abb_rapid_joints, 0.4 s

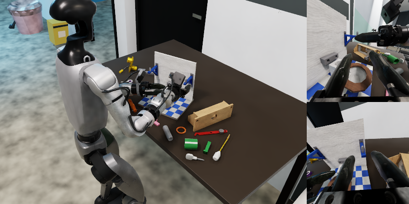R joints -16 -30 18 -5 35 12 0, 384 -112 141, 91 39 -15, 39 -92 0, 40. L joints -13 15 -31 14 -21 -16 -15, 319 -42 106, 69 -71 11, -72 -68 14, 40. Camera -293 -829 783, 47 65 -60, 81 -58 0
T_ROB_R: MoveAbsJ [-15.8,-29.6,18.4,-4.7,34.6,12.2,0.5], vmax, fine, tool0;
T_ROB_R: g_MoveTo 39.8;
T_ROB_L: MoveAbsJ [-12.8,14.7,-31.0,14.4,-21.1,-16.0,-15.5], vmax, fine, tool0;
T_ROB_L: g_MoveTo 39.7;

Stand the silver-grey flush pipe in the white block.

T_ROB_R: MoveAbsJ [-12.7,-31.1,17.4,-8.6,35.1,12.3,0.1], vmax, fine, tool0;
T_ROB_R: g_MoveTo 39.5;
T_ROB_L: g_MoveTo 40.3;
